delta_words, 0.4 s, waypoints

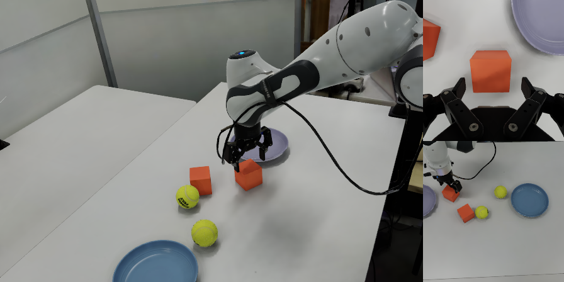R 51 692 912, 2 100 0, 87 -2 49, 89. Camera 760, -5 55 84, 100 9 0

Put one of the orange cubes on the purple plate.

R left 5 down 36 away 4 tipleft 1 close 40
